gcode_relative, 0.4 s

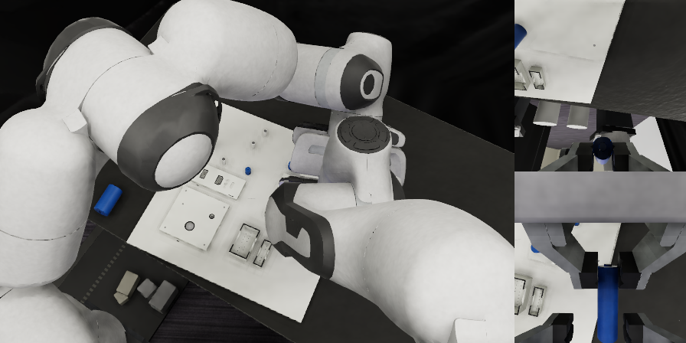R 403 -26 156, -3 -1 -100, 35 -94 0, 37. L 444 -18 158, -74 -28 -62, 35 -94 1, 13. Camera 37 -89 1035, 38 23 -89, 52 -86 0

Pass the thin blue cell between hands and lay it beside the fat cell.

T1 G91 G1 X-6.0 Y-2.2 Z22.1 A0.0 B0.0 C0.0 S34.7
T2 G91 G1 X0.0 Y0.2 Z0.1 A0.0 B0.0 C0.0 S0.0
